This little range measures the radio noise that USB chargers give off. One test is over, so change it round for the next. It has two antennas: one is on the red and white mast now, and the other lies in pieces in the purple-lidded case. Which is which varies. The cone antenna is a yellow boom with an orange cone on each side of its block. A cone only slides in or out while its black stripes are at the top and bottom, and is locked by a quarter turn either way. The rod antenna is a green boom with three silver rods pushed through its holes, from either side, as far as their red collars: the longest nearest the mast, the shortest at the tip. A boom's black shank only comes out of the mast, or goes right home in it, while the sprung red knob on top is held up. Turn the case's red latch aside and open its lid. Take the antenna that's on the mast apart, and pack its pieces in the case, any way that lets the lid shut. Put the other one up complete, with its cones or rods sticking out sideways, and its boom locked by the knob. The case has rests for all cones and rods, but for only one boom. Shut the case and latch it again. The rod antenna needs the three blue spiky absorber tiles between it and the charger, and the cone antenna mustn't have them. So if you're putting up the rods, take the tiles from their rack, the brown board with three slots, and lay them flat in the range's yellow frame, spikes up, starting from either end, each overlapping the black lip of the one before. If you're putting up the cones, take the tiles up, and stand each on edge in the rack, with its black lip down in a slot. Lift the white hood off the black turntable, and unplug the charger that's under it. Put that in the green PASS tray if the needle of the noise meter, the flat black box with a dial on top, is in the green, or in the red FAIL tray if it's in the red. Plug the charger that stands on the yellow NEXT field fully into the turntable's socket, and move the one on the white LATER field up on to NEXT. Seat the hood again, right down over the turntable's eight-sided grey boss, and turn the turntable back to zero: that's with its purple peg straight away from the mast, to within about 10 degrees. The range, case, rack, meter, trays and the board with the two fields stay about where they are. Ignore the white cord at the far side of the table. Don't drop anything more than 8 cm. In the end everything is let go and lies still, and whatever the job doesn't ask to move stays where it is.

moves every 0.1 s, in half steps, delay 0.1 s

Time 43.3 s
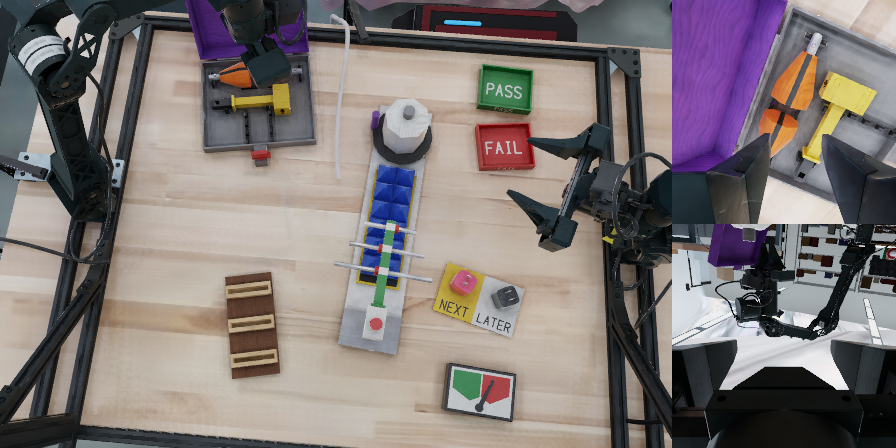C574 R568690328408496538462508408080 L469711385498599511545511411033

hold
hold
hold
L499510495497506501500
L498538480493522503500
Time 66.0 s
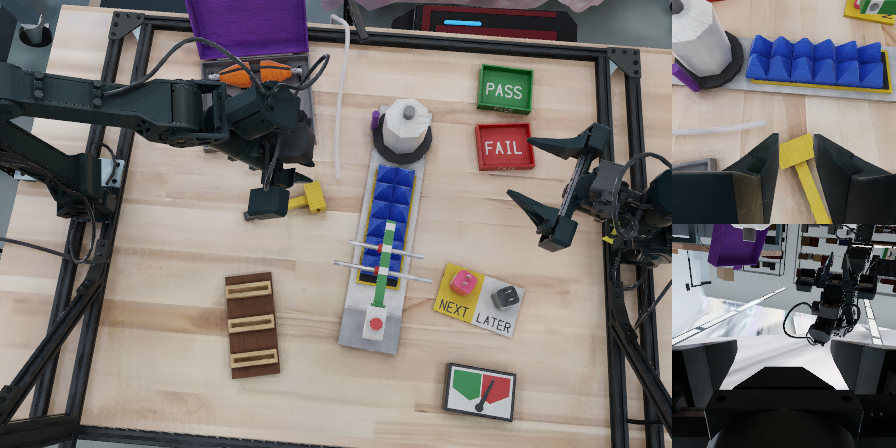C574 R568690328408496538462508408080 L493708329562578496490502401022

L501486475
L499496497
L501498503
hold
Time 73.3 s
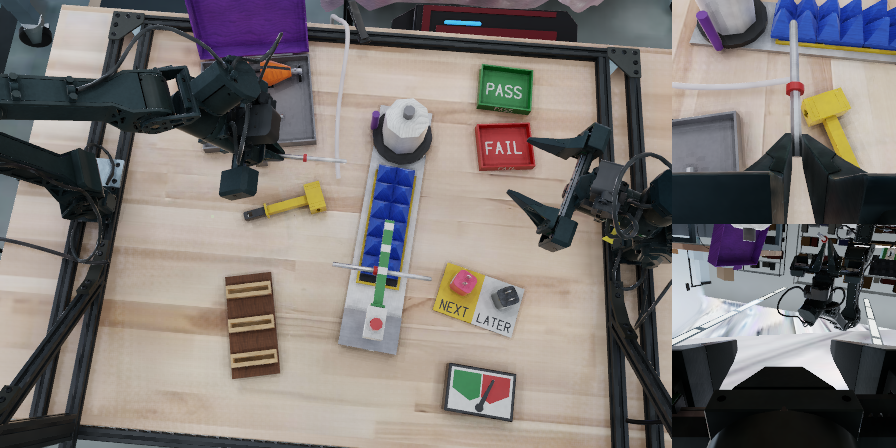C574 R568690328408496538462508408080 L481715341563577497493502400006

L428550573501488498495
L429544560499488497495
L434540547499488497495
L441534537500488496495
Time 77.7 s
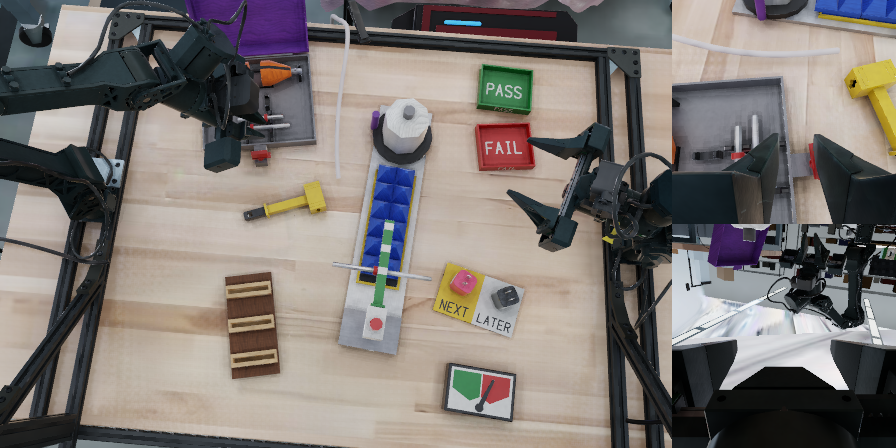C574 R568690328408496538462508408080 L472718354563578500500500400022

L590460405501510503500
L585460390500510500500
L577462380500510500500
L567462373499510497500
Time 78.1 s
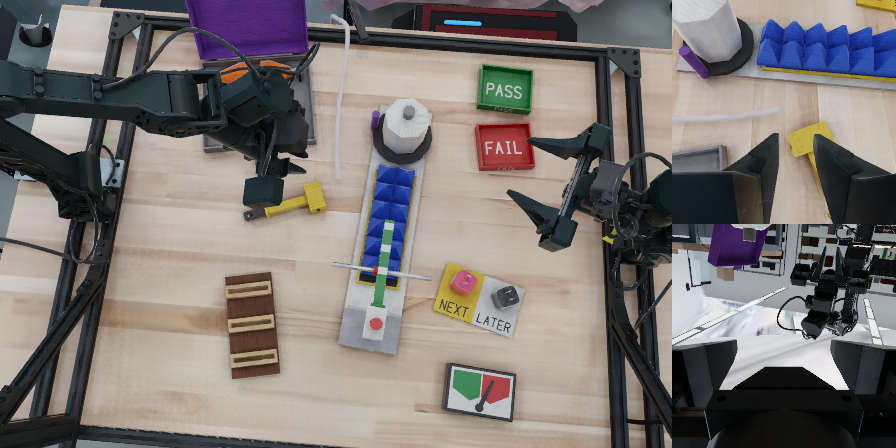C574 R568690328408496538462508408080 L492710333561579495491501400022

L553466369498508496500
L539470374498508496500
L527472385498508496500
L517478405498506496500
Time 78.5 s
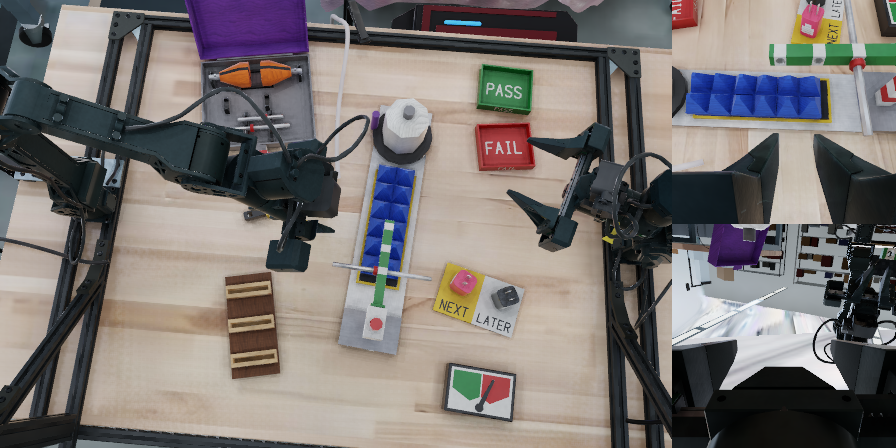C574 R568690328408496538462508408080 L502704307562578491484501401022

L509484426
L505492456
L503496483
hold
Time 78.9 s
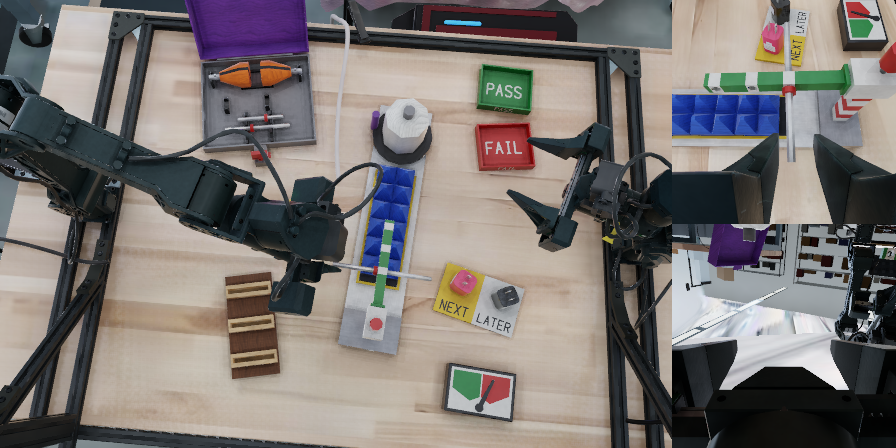C574 R568690328408496538462508408080 L504701294563577489482501402022

hold
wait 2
L510510499499500497500
L529528499498498492500
L533536499498498492500
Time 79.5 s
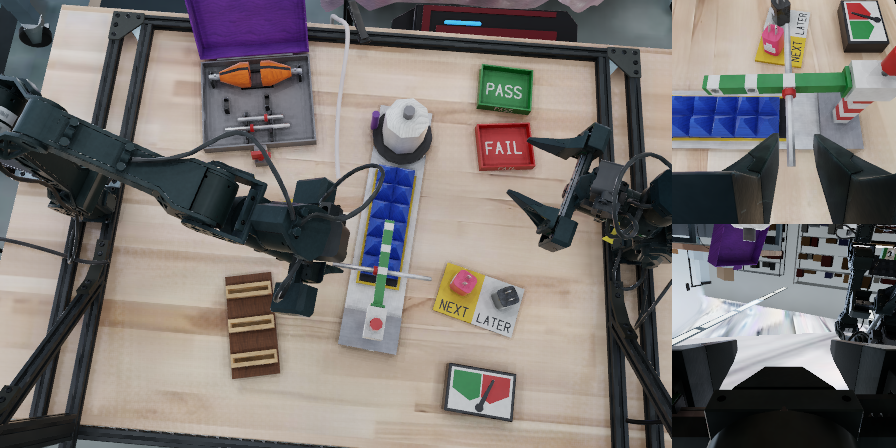C574 R568690328408496538462508408080 L506702294564576489483501402022

L519522500
L504504500
hold
hold
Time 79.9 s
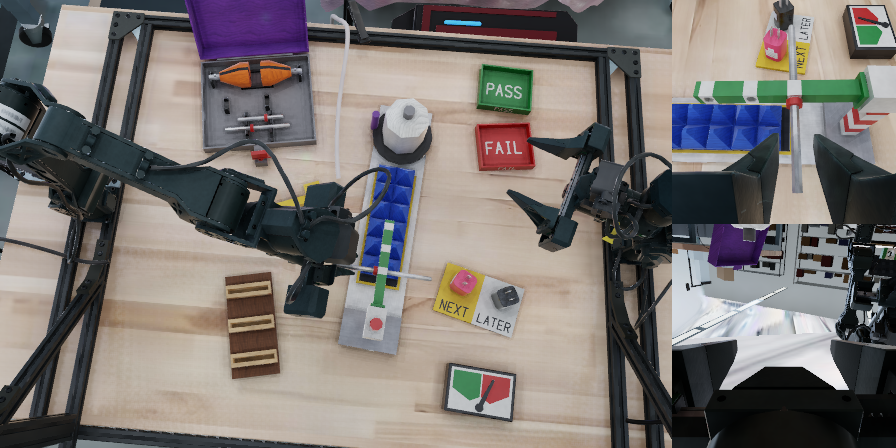C574 R568690328408496538462508408080 L509706294566574489483501401022

hold
L503504499
L507506497
L507508497
L505508499502498501500
L507508500
L507506500
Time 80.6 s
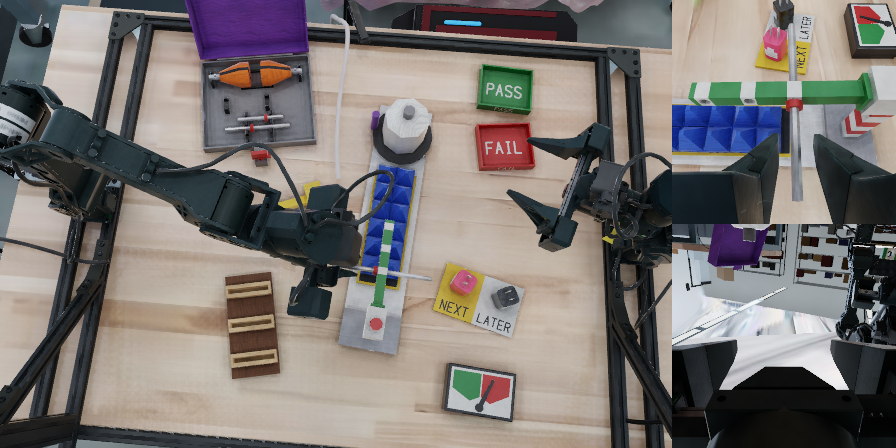C574 R568690328408496538462508408080 L510707294566574489483501401022

L507508500
L507508500
L505508499
L507508500
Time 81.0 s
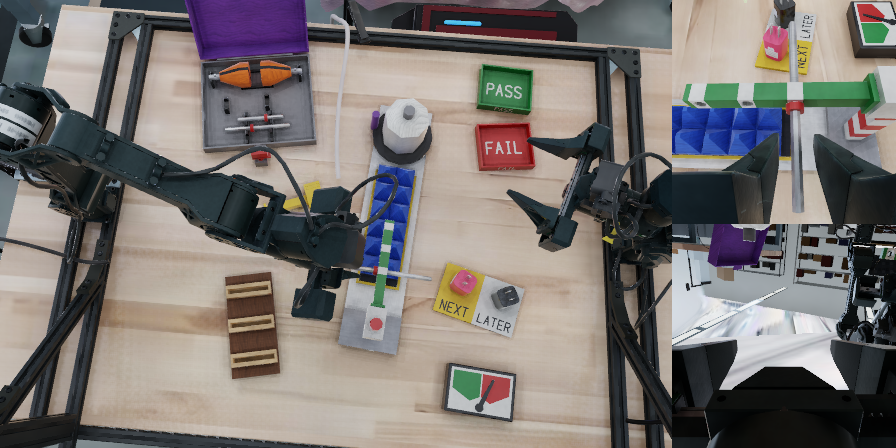C574 R568690328408496538462508408080 L511709294566574490484501401022

L507506500498498499500
L504506500500498500492
L500504500500498500492
L500502500500500500487
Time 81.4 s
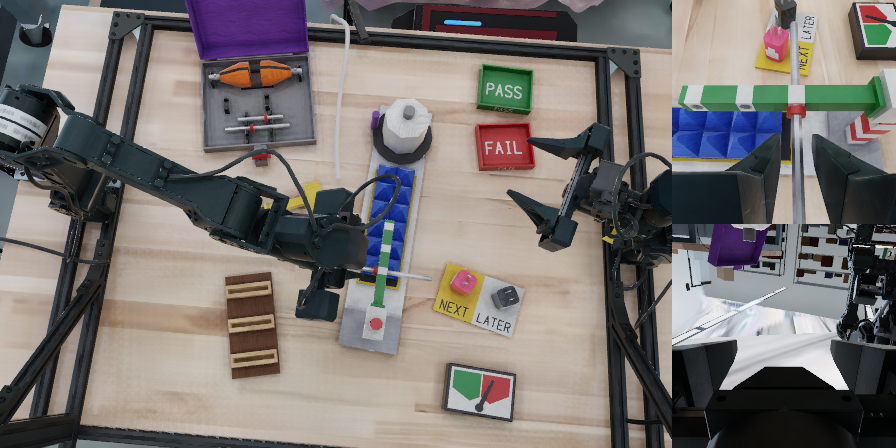C574 R568690328408496538462508408080 L512710294567574490485501401018

L500502500500500500490
L500502500500500500492
L499500502500500500494
L499500502500500500495
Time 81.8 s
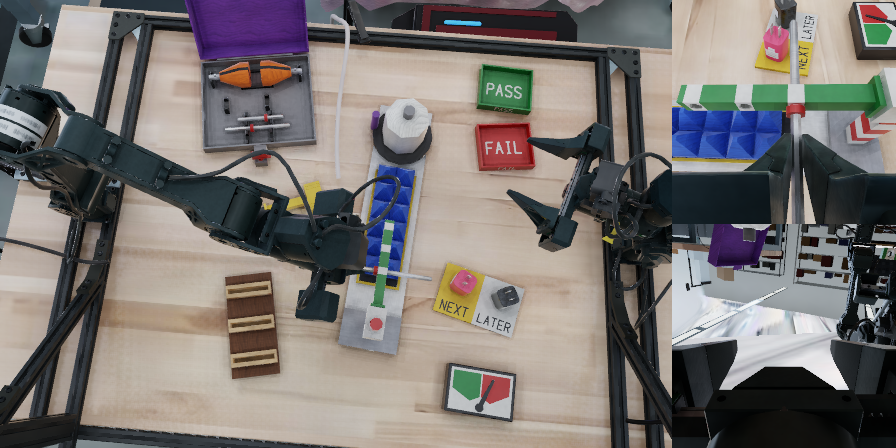C574 R568690328408496538462508408080 L512710294567574490485501401007

L499500502500500500495
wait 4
L489502503
L477502503
L470504503
L471502506
L471502506
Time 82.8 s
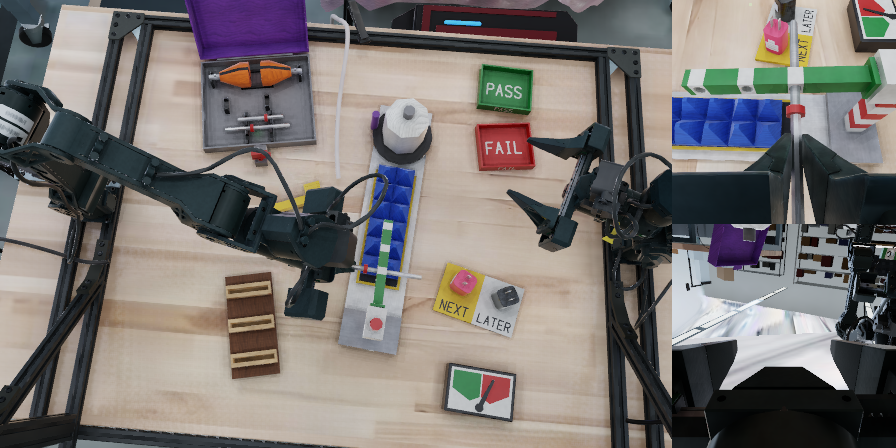C574 R568690328408496538462508408080 L508710294567574490484501401006

L469502505
L476502504
L476502504
L472502504
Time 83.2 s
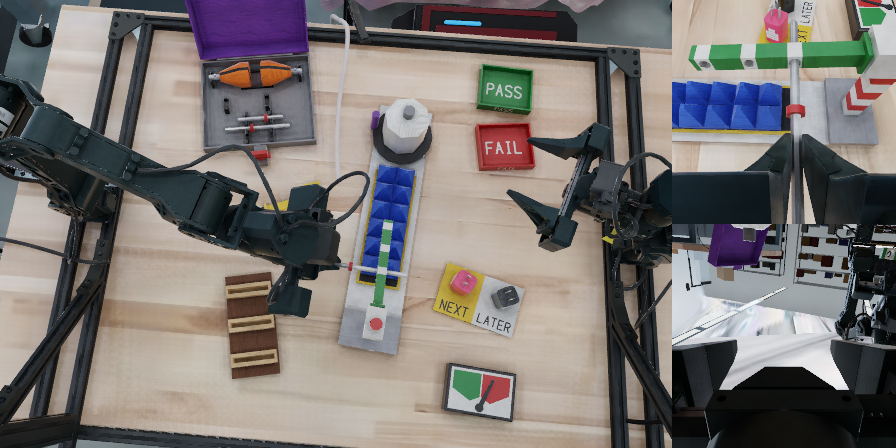C574 R568690328408496538462508408080 L503710295567574490484501401006

L471504506
L471502506
L469502505
L471502506
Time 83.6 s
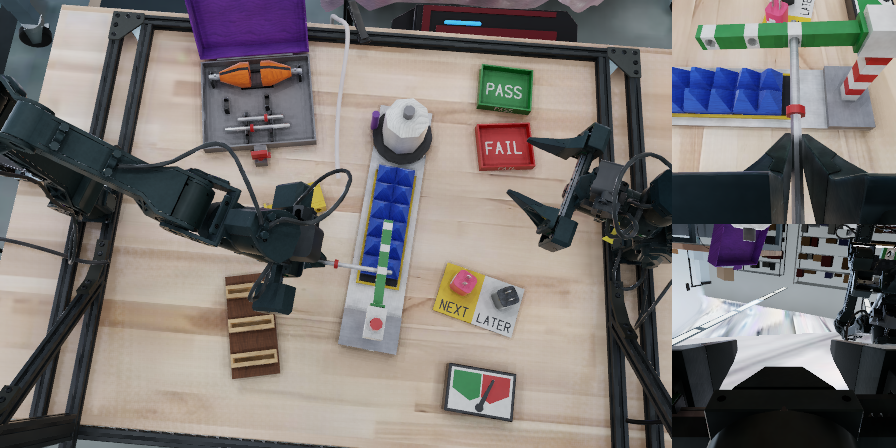C574 R568690328408496538462508408080 L497710296567574490484501401006

L476502504
L474474505501498503495
L468448506
L478420505
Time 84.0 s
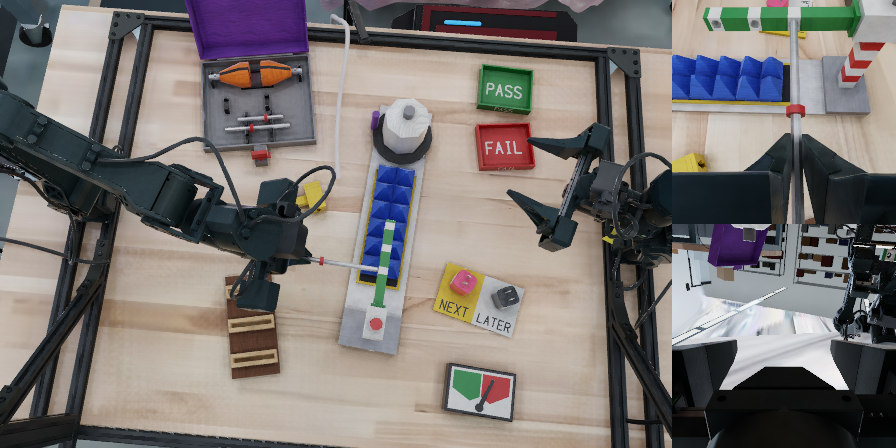C574 R568690328408496538462508408080 L492707297566574491485501401006

L492410502
L499400502
L496402502
L497442501
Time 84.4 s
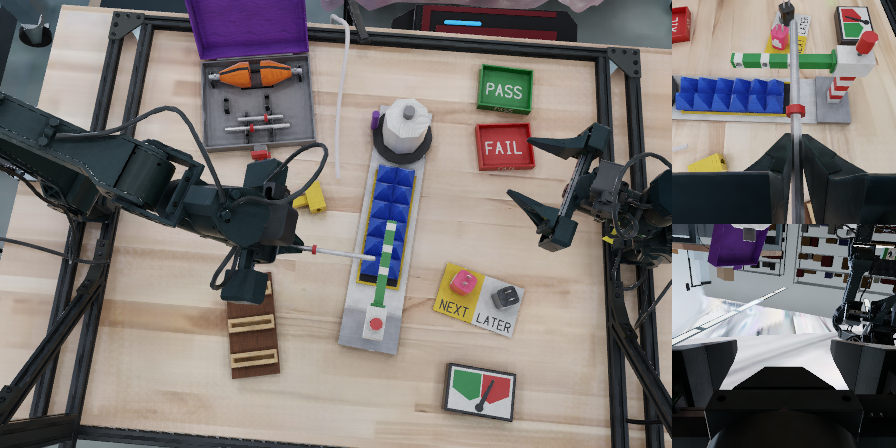C574 R568690328408496538462508408080 L490689298566574491485501401006

L500482500
hold
hold
hold
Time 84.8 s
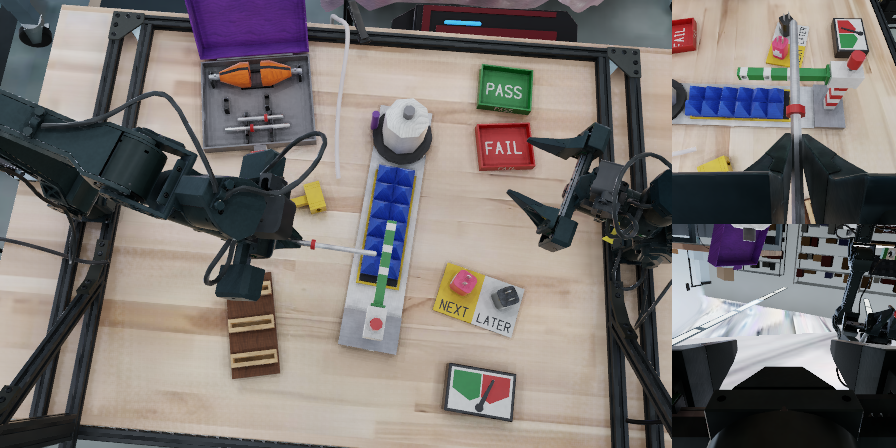C574 R568690328408496538462508408080 L490684298567574491485501401006

L501504505
L504514521
L505532545501496503495
L505546569502494504495
L501558587503494507495
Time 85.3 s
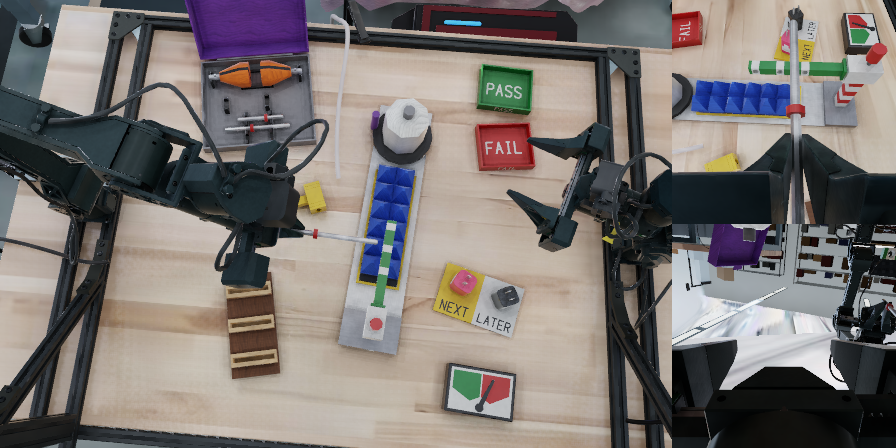C574 R568690328408496538462508408080 L491688304566575492487501401006

L495568602503494507495
L485574610501492505495
L473578615501490503495
L459580615501490503495
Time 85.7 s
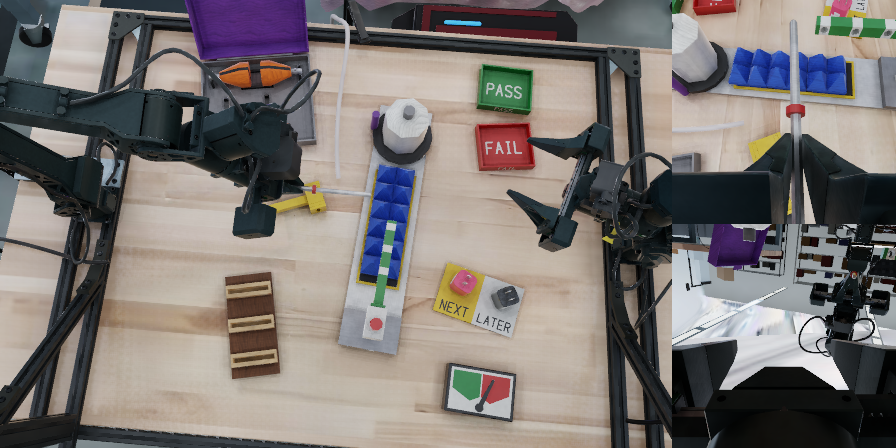C574 R568690328408496538462508408080 L489702325563577497493502400006

L446580610500490500495
L437578597501490498495
L432572585499490497495
L430566570499490497495
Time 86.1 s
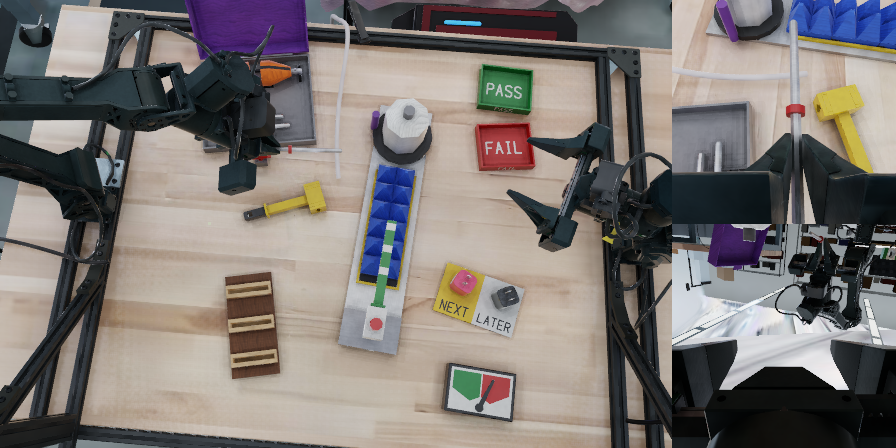C574 R568690328408496538462508408080 L477717346564577501501501400006

L433558553500492496495
L439548540501492494495
L448538527501494494495
L462526517502496497495
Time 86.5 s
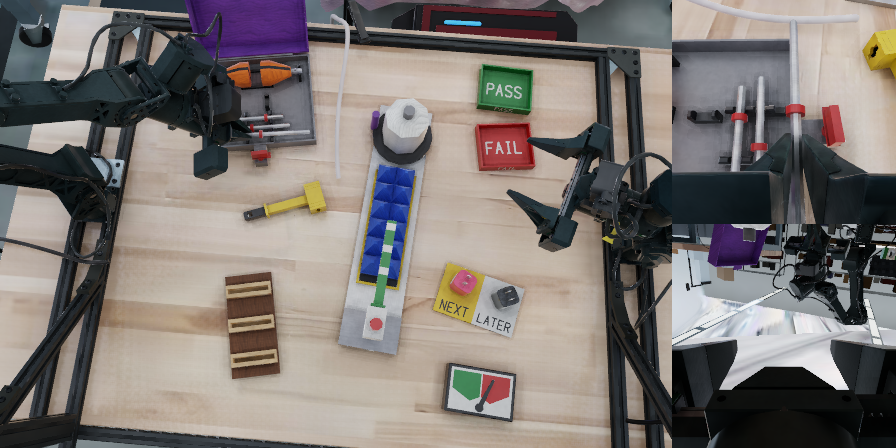C574 R568690328408496538462508408080 L464728356566575505507500400006

L478514510
L491506504
hold
hold
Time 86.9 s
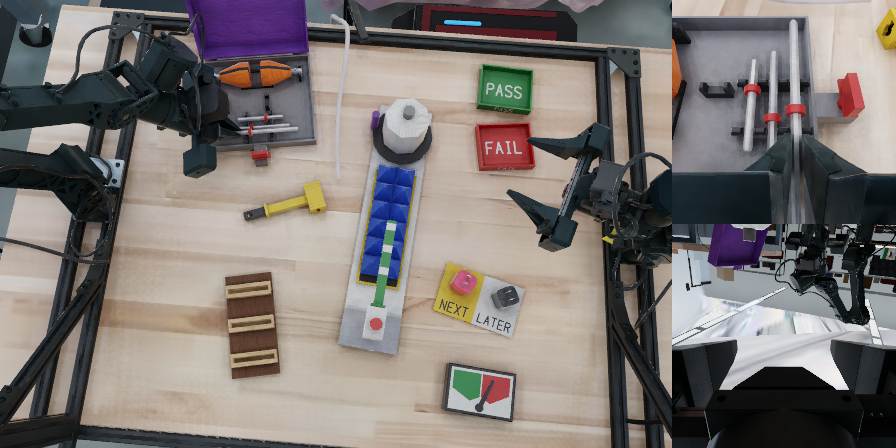C574 R568690328408496538462508408080 L460731358567574506508501400006

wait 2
L500504500
L502506501
L500510500
L501510498
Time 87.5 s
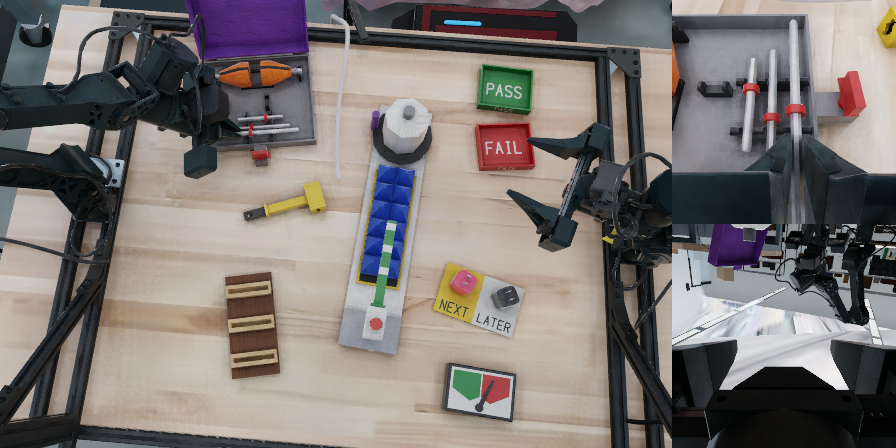C574 R568690328408496538462508408080 L460731358567574506508501400006

L501510498
L503510499
L500512500500498500495
L500510500
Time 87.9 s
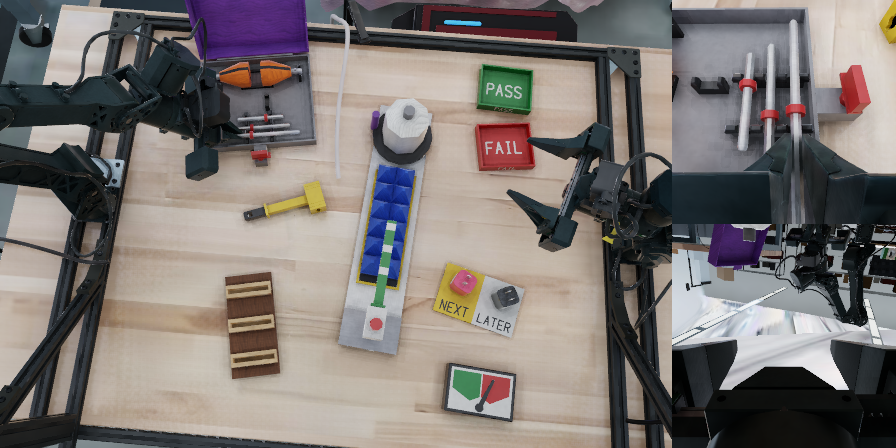C574 R568690328408496538462508408080 L461733358567574506508501400006

L500510500
L502504501
hold
hold
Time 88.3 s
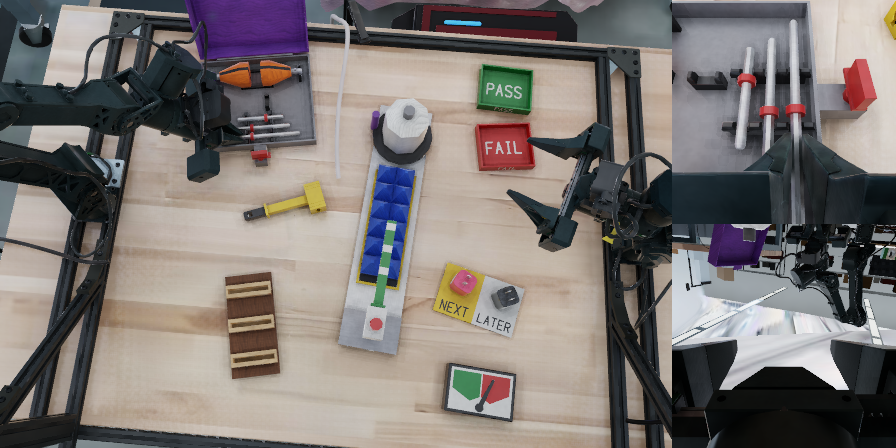C574 R568690328408496538462508408080 L461735358567574507509501400006

hold
L500500500499500502514
L500502500499500502508
L500500500500500500505
hold
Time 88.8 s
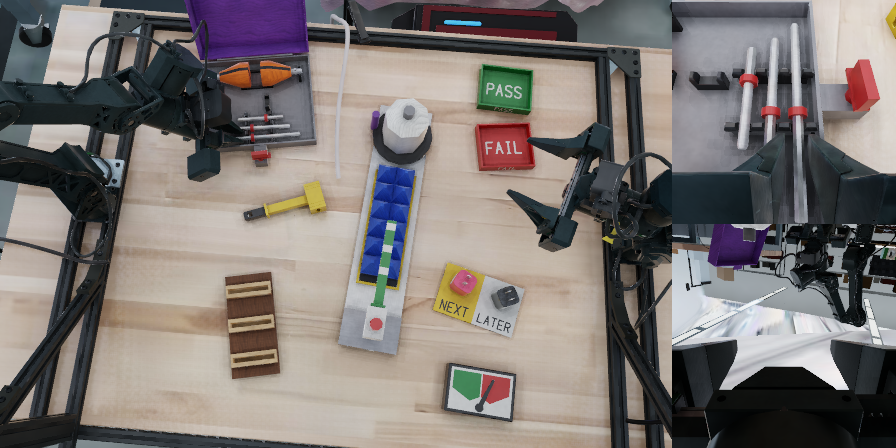C574 R568690328408496538462508408080 L461735358567574507509501400014

hold
hold
L498460499500500500531
L497420498500500500531
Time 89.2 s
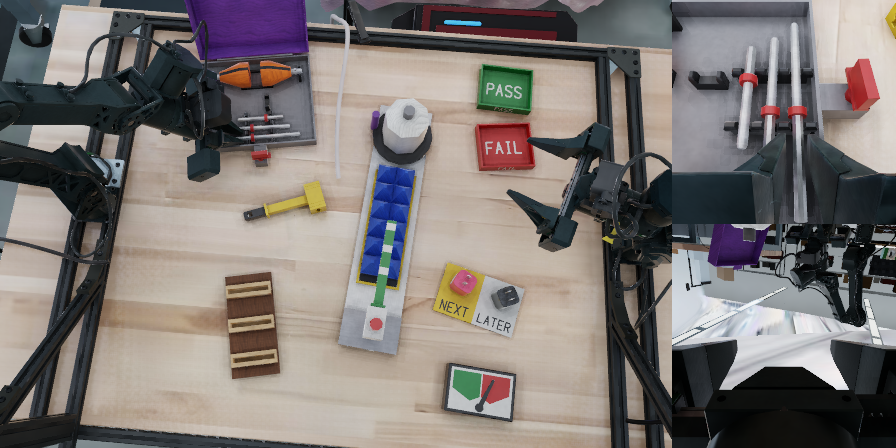C574 R568690328408496538462508408080 L461735358567574507509501400014

L498440499500500500520
L500480500
hold
hold
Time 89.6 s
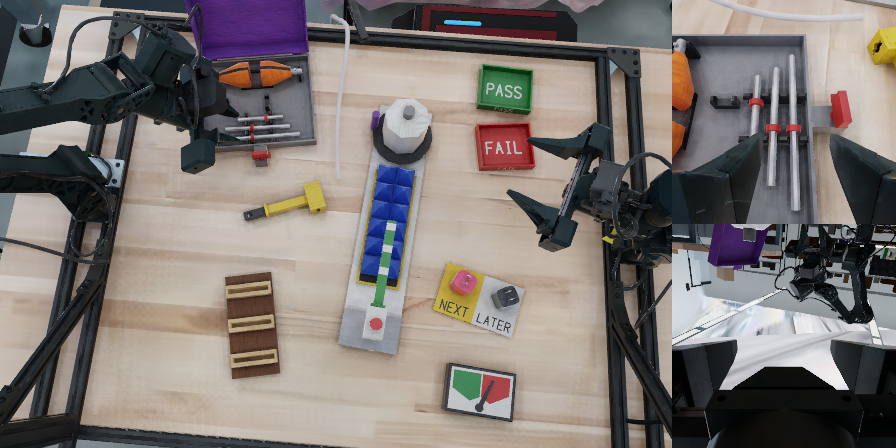C574 R568690328408496538462508408080 L461725358567574507509501400044

hold
L503498499
L512496500501500503500
L525490497501500505500
L539484493501498505500
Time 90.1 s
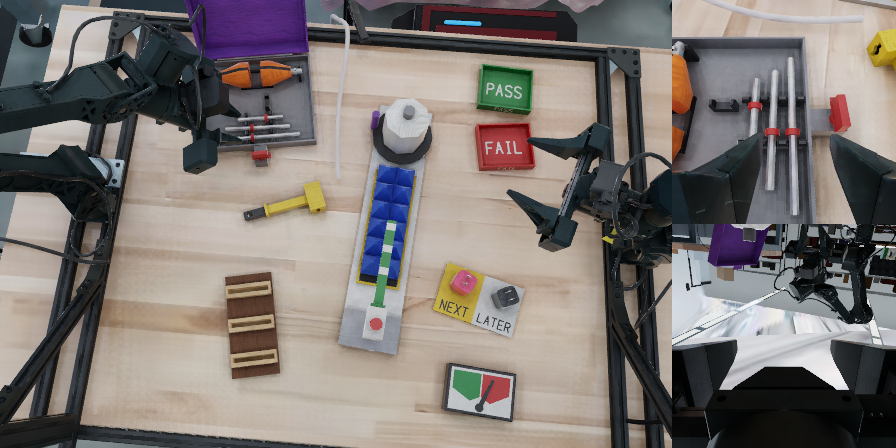C574 R568690328408496538462508408080 L462725357566574507509501400044

L551480484503498507500
L563478477503498507500
L575470468506496506500
L584466453507494504500
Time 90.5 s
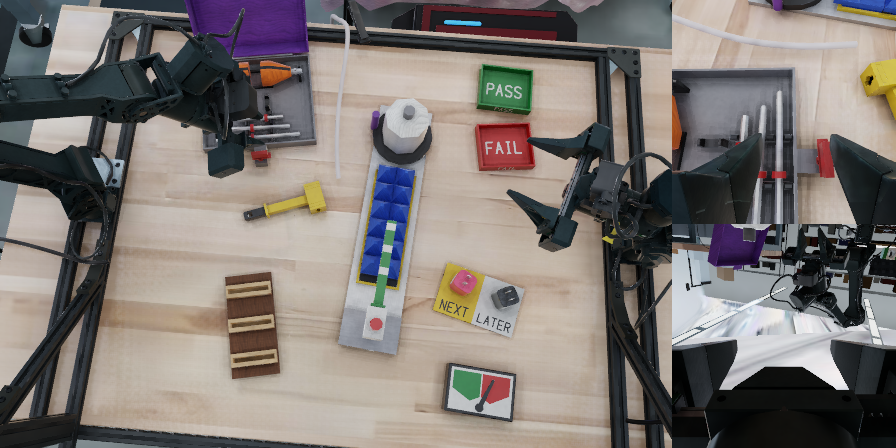C574 R568690328408496538462508408080 L473720354562578509509505401044

L592462436507494500500
L594458421508494495500
L592456401508496491500
L586454384506496487500
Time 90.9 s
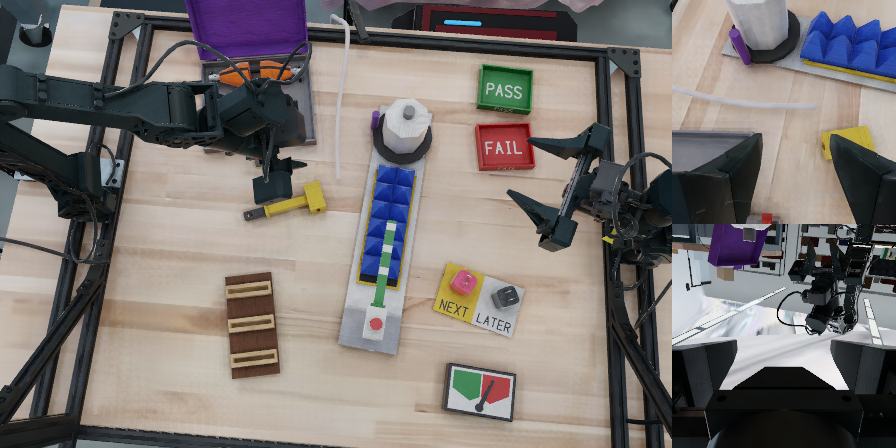C574 R568690328408496538462508408080 L489714343562577515512510401044

L577452369505496484500
L565452357502496480500
L549454350501496479500
L533456349497496477500
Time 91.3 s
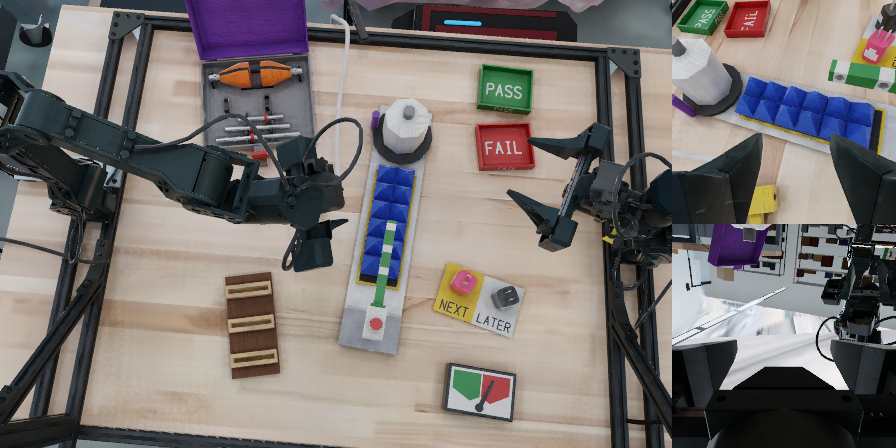C574 R568690328408496538462508408080 L505705317569570520516513402044

L518456354495498478500
L504464365494500480500
L495468380492500481500
L489476402494500482500
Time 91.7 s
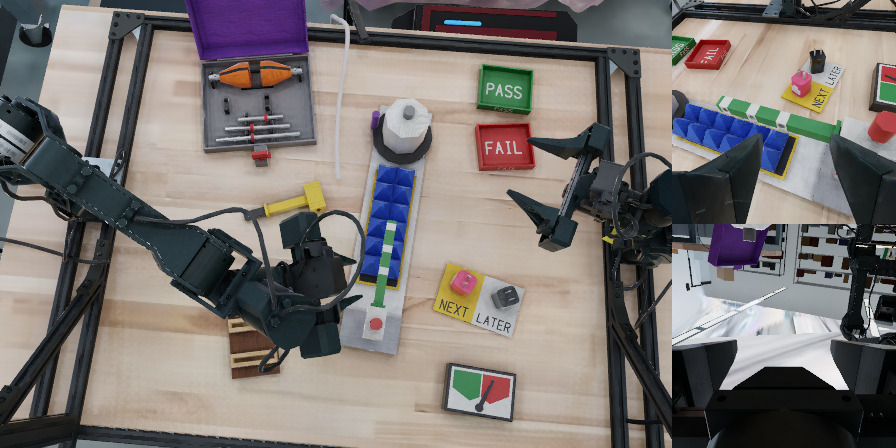C574 R568690328408496538462508408080 L509697284579558519518508402044

L488482427496500488500
L493490458497500493500
L498496485
hold
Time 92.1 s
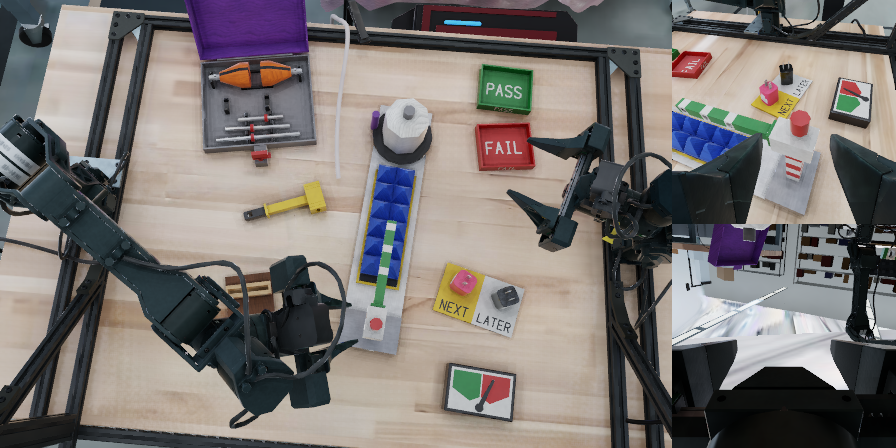C574 R568690328408496538462508408080 L508694272583552518519504402044

hold
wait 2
L510508499499498497500
L526524495497496493500
L531530495495496492500
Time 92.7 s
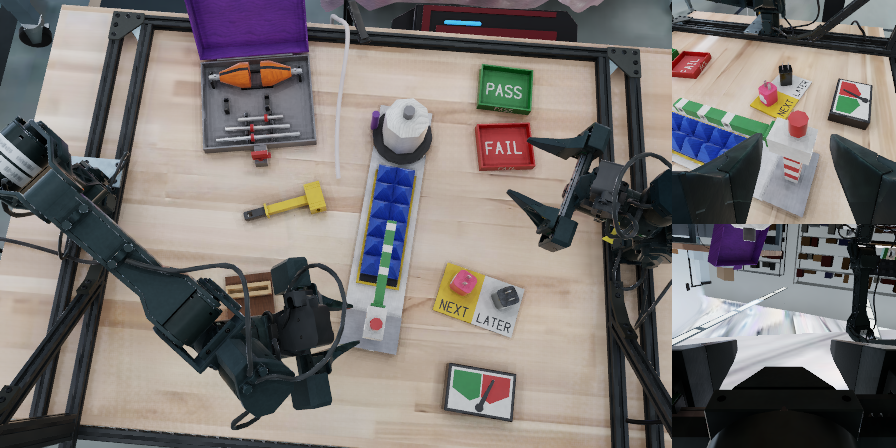C574 R568690328408496538462508408080 L508694271584552518519503402044

L517518499
L504502500
hold
hold
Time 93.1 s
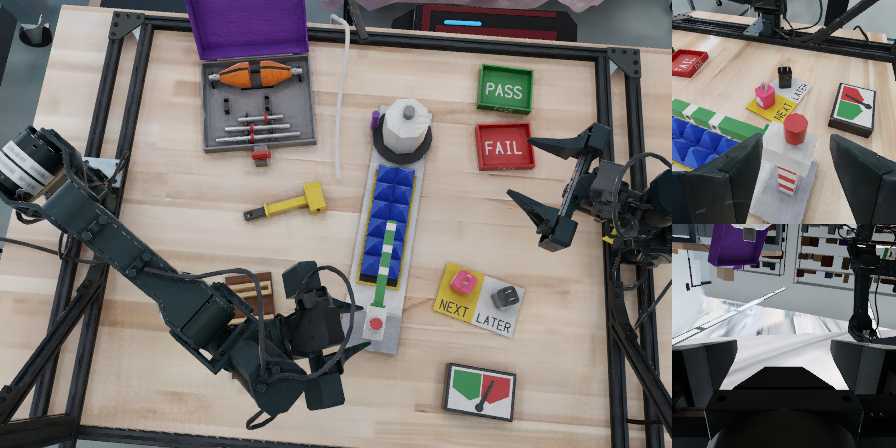C574 R568690328408496538462508408080 L512698271585549519521501402044

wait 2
L504502500
L511506502
L511506502
L509506501
L509506501
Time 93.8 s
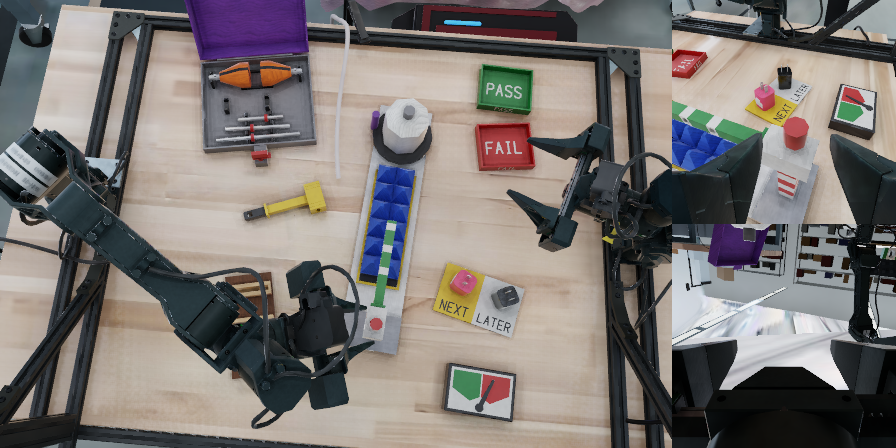C574 R568690328408496538462508408080 L513699271585549519521500402044

L509504501
L508504502
L509506501
L509508501
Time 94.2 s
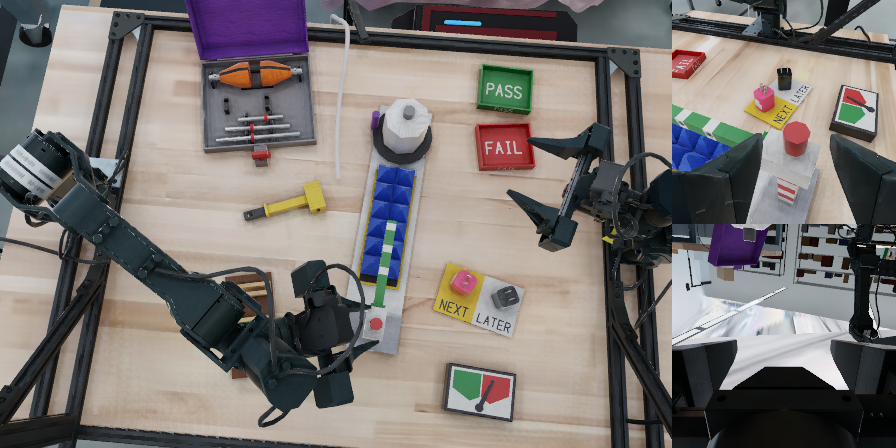C574 R568690328408496538462508408080 L515700272585549519521500402044

L509506501
L507504500
L507504500
L509506501
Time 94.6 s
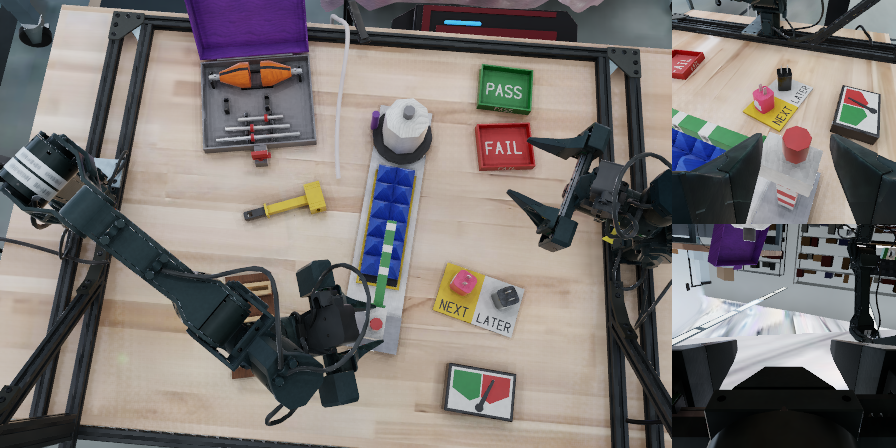C574 R568690328408496538462508408080 L517701272585549519521500402044

L507506500
L503504499500500500492
L500502500500500500492
L499500502500500500484
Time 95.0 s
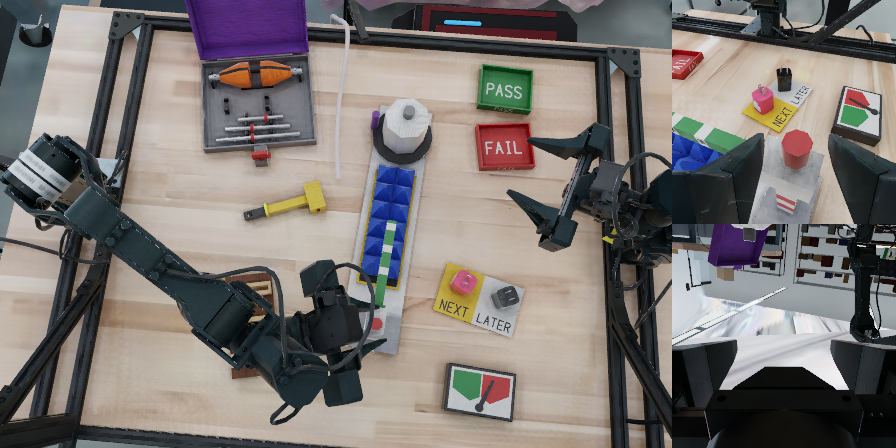C574 R568690328408496538462508408080 L518701272585549519521500402042

L500502500502500501484
L500504500501502503484
L500500500499500502485
L500500500500500500487
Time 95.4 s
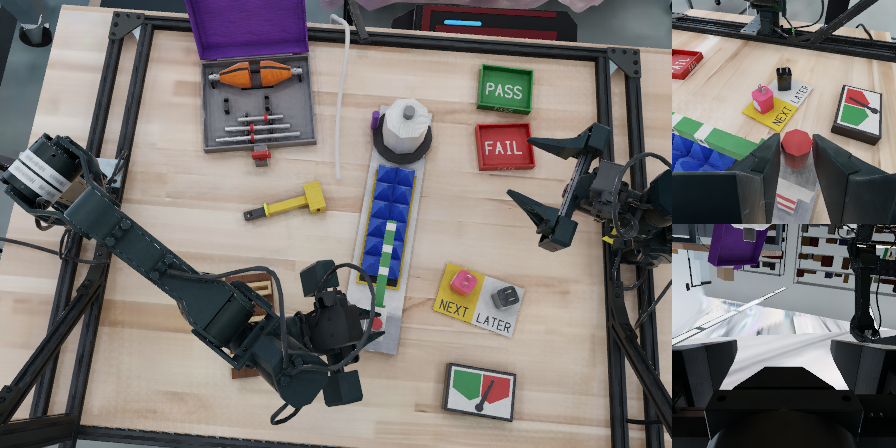C574 R568690328408496538462508408080 L518701272585549519521501402020

L500502500500500500489
L500502500500500500493
L500500500500500500493
L500500500500500500493
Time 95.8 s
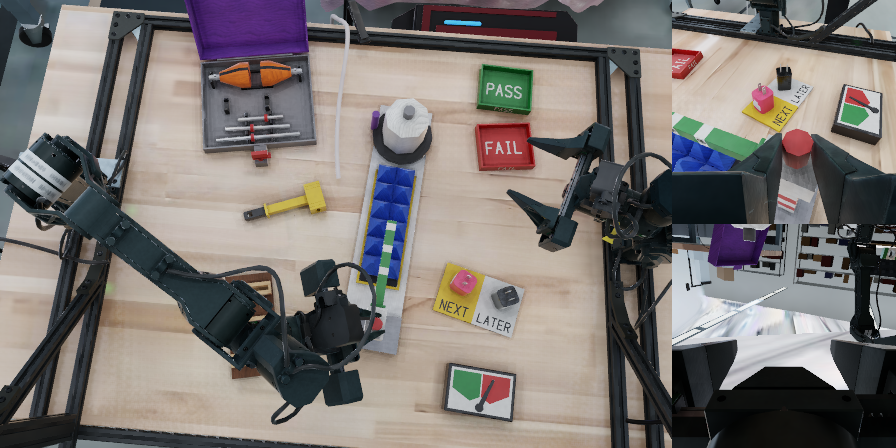C574 R568690328408496538462508408080 L518702272585550518521501402018

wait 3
R498500499
R498496496503498495500
R495492492507494488500
R493490489511492481500
